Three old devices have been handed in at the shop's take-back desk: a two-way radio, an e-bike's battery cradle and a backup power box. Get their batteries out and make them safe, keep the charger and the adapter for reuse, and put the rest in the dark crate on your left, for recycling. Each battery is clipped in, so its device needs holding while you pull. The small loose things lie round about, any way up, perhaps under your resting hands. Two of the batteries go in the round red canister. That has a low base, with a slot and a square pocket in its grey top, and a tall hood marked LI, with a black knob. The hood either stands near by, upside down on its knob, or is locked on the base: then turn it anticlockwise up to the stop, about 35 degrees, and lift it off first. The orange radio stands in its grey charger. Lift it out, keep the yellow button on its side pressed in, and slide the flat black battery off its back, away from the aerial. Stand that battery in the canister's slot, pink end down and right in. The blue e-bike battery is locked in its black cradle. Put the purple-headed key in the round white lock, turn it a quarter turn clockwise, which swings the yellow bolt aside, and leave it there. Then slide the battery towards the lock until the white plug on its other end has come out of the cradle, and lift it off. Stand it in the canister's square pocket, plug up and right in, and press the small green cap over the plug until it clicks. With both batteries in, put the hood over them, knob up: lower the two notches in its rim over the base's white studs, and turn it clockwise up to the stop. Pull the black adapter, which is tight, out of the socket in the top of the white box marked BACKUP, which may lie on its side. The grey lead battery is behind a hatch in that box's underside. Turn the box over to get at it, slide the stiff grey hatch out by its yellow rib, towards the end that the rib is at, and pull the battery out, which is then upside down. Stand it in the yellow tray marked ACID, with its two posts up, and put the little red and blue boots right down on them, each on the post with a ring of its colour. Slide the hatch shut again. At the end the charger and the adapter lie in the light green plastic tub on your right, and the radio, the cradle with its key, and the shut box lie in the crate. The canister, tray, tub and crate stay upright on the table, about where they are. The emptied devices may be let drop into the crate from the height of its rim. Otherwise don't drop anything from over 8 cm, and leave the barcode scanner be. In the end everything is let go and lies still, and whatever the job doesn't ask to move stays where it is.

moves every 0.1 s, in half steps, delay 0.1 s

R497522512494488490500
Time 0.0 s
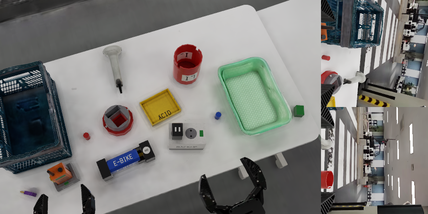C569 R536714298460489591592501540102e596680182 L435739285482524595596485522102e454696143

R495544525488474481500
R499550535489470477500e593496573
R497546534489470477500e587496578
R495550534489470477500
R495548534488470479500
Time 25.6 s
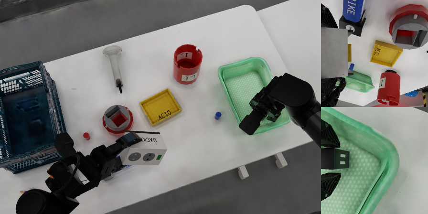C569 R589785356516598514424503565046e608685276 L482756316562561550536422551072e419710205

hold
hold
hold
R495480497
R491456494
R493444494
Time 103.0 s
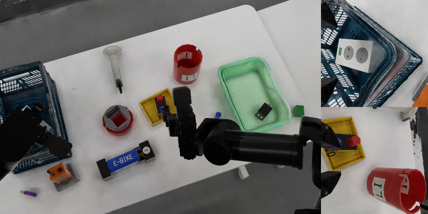C569 R516773353493577564600502509039e593687288 L397755333467588532446510416085e393663238

R543496499496522501500e516508483
R556498496493530503500e519508479
R544500497495522503500
R543498499495522503500
R559500494491530502500
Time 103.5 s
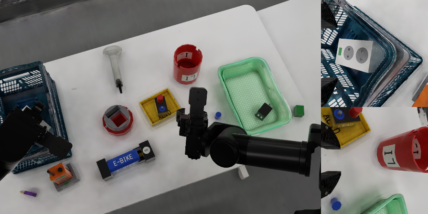C569 R527774350504581559599502490039e597688284 L397755333467588532446510416085e393663238

R545498499496522501500
R537496500496518501500
R542498497493522503500
R547498500496524501500
R526494502500514502500
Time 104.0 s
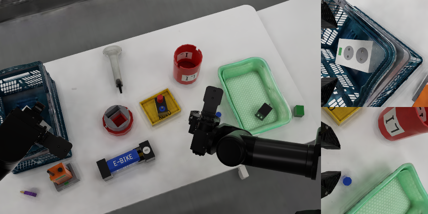C569 R539776348515584551595501470039e600688282 L397755333467588532446510416085e393663238

R520494502500510502500
R522494503498512502500
R524494503498512500500
R519494506500510500500
R517494506500508500500
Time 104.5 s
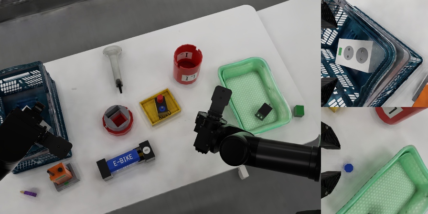C569 R544777346519586548593500462039e601687281 L397755333467588532446510416085e393663238

R517494506500508502500
R517494506500508502500
R515494505500508500500
R509492506500506500500
R505492507
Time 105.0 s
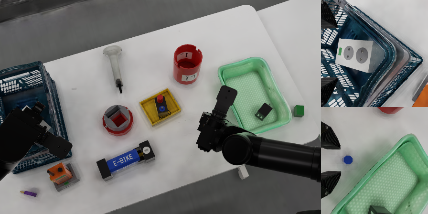C569 R547778345522587545590499457039e602687281 L397755333467588532446510416085e393663238

R502492509
R502492509
R502492509
R502494509
R501496506
R499496504
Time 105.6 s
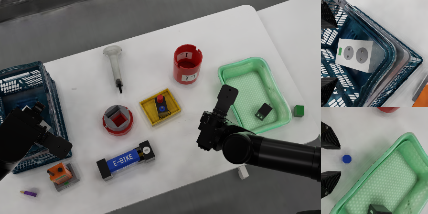C569 R547777346522587545590500457039e602687281 L397755333467588532446510416085e393663238

R500498502
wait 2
R503514513502506500500
R506528522502510500500
R504534519500508500500
R501524515500506500500
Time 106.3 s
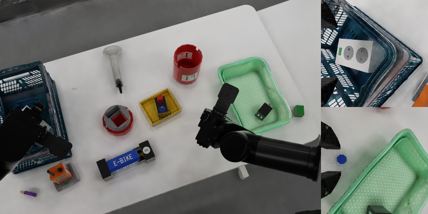C569 R549781350524586545588500452039e600689281 L397755333467588532446510416085e393663238

R502520511
R500518508
R503518505
R501516504
R500516502
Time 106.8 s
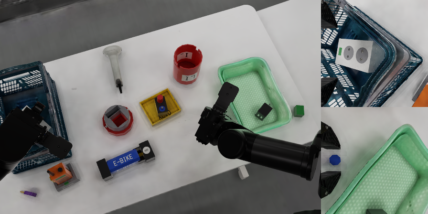C569 R550785352525586545587500451039e597691281 L397755333467588532446510416085e393663238

R500516502
R500518502
R498512500498500502460
R497506497498500502461
R497502497500498500470
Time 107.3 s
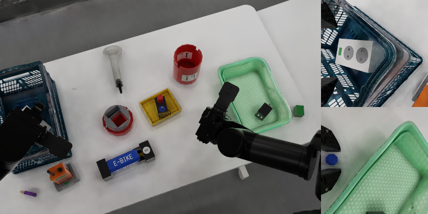C569 R550787353525586544587500451019e596692282 L397755333467588532446510416085e393663238

R496502499500498500482
R497502497500500500482
R498502498500500500482
hold
hold
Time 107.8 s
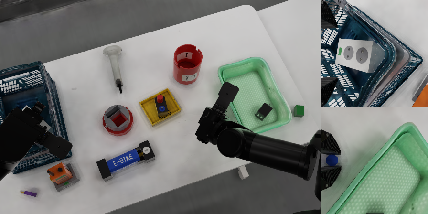C569 R550787353524586545587501451019e596691282 L397755333467588532446510416085e393663238

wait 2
R500470498
R500440498
R477430503500494502490
R454436506502488502490
R436460503502482502490
R430478503502480500490
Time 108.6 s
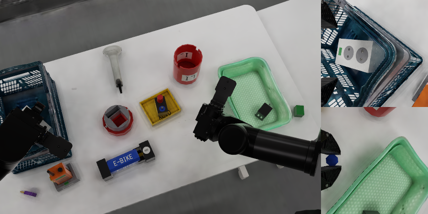C569 R543774353521586546590501457019e598688284 L397755333467588532446510416085e393663238

R425490498500478500490
R425490498500478500490
R428490501500480500490
R428490501500480500490
R428490501502480500490
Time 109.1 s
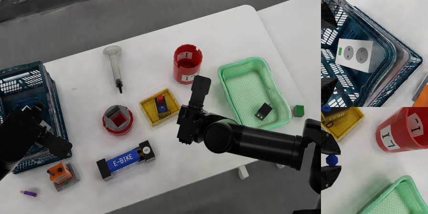C569 R524773352512587549597500475019e591689287 L397755333467588532446510416085e393663238

R428490501502480500490
R433492500500480500490
R458492503500488500490
R469494503500492500490
R467496501500490498490
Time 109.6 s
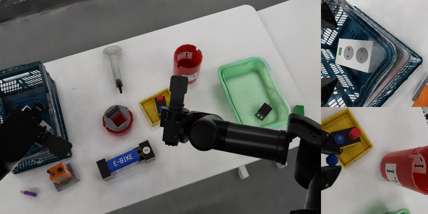C569 R511771351505586550599500489019e584690290 L397755333467588532446510416085e393663238

R463494500500490500490
R471494502502492500490
R479496502502494500490
R482498500
R485496503500496500490
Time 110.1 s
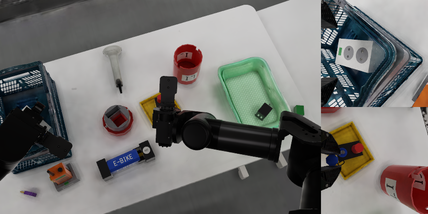C569 R504771351502586551600500495019e580690292 L397755333467588532446510416085e393663238

R485496503500494500490
R485496503
R484498501500496500490
R490498500
hold
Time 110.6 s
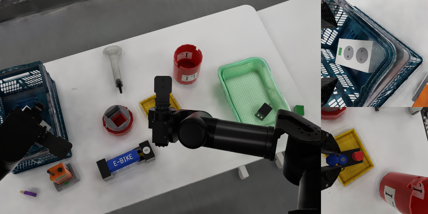C569 R501770351500586551600500499019e578690293 L397755333467588532446510416085e393663238

hold
hold
R499498512
R502500519500502500490
R502500521
R500500518
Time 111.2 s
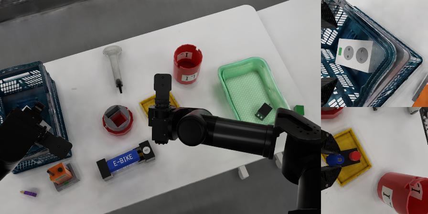C569 R501771353501586551600500498019e577689293 L397755333467588532446510416085e393663238

R499498514
R499502512500504500490
R498508510
R499510512
R502506509
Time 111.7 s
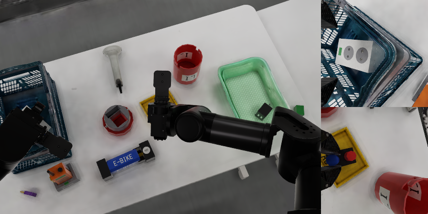C569 R501772356502586550600500497019e576690294 L397755333467588532446510416085e393663238

R501500504
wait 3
R498500502
R498502502
R498504500
R500506500
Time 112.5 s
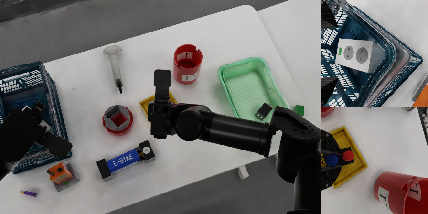C569 R501772357502586551600500497019e575690294 L397755333467588532446510416085e393663238

R500508500
R500508498
R500512500
R498514500
R500512498
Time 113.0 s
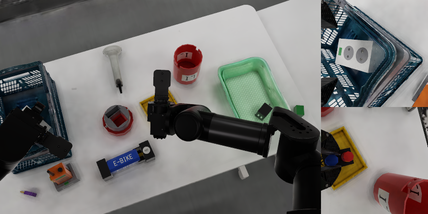C569 R501774357501586551600500497019e574690294 L397755333467588532446510416085e393663238

R503508497
R502504498
R502504498
R502504498
R502504498
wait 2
R503506497
R503512495
R504516493
R503510497
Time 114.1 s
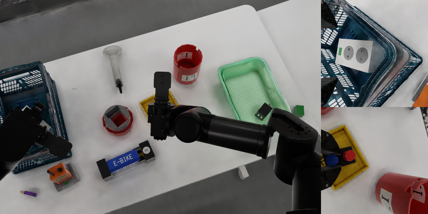C569 R501776357502586551600500496019e574691293 L397755333467588532446510416085e393662238

R501506496
R501506496
R501506496
R501506496
R501506496
R501506496
R501506496
R501506496
R501506496
R501506496
R501506496
R501506496
R500504498500500500515 L506476483500500500460
R500502500500500500515 L510452465500500500460
R498500500500500500513 L516438463502500498460
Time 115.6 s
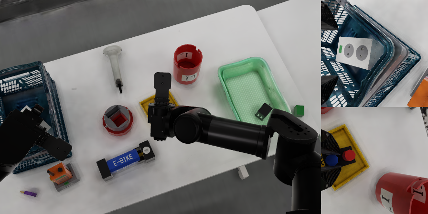C569 R501777357502586551600500496027e574691293 L397751329466589532447509416060e391661235

R495494503500500502506 L515456479502500498474
R497482495 L514462472500500500487
R496470489 L513458458500498500494
R497462487 L517450450
R498474491 L515466468500500500500
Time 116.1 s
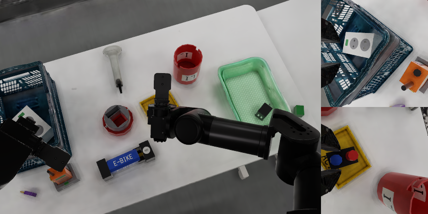C569 R501773354501586551600500497033e576690293 L400740319466589531448510415035e386657227

R500474492 L512480462500496500500
R501470488 L510486443500492502500
R497464485 L514490427498490502500
R498476491 L514498452
R498488498 L510510453496494499500e495516474
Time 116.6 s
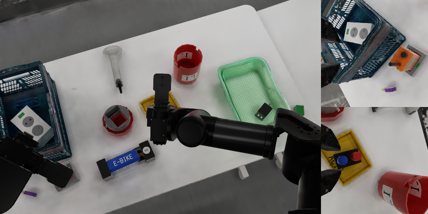C569 R500767351501586551600501497033e578689293 L403736307463589528453509412035e383656219

R502494502 L505518438496490499500e495520468
R502494502 L510524426494488499500
R502494502 L508516453496494499500
R501496504 L508522453496494499500
R500498502 L504528442498488502500
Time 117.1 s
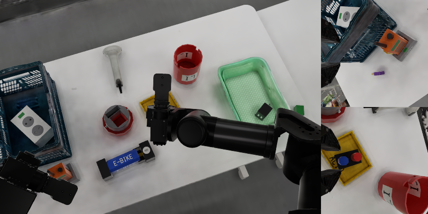C569 R501767351501586551600501497033e578689293 L403740294461589523460507408035e382659213

R500498502 L508538426494488501500
L507526450494494499500
Re500490508 L501538467496494499500
Re500488510 L495556474498490502500
L495574466494488501500
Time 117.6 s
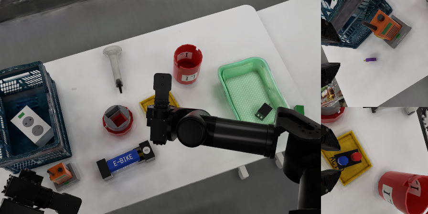C569 R501767351501586551600501496033e578689294 L403749283458589517469504405035e382663211

L494576480496490501500
L491576496498494502500
L489572502498494502500
L490550498496496501500
L492540500498496500500
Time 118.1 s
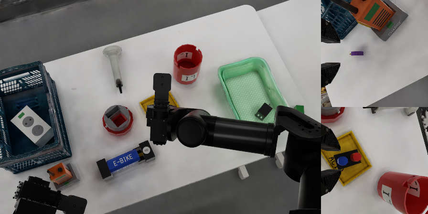C569 R501767351501586551600501496033e578688294 L401766281457589512474501403035e385670215

L493538503
L493536503498496500500
L495530503
L497522505e510520500
Re500490508 L498520502e509518498
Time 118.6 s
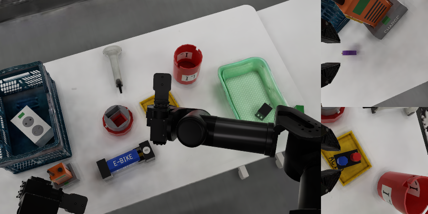C569 R501767351501586551600501496033e578688294 L400773282457590511476501403035e388674217

Re500490508 L498518500
L500516502500498500500
L500516502
L497514503
L498510502
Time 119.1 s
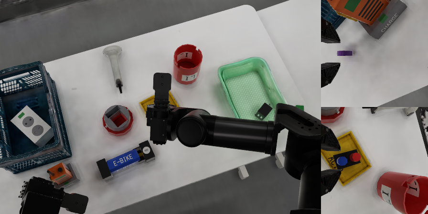C569 R501766351501586551600501496033e578687295 L399777282457590510477500403035e389677217

L500504500
hold
hold
hold
L493520503
L487534503498500502500
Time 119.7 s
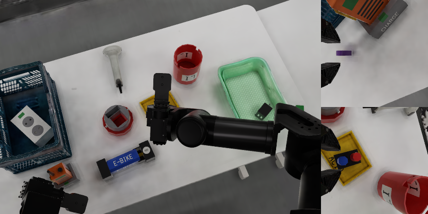C569 R501767351501586551600501496033e578687295 L399779283457590511477501403035e389677217

L484536501
L489526502
L490520500
L491518502
L491516502
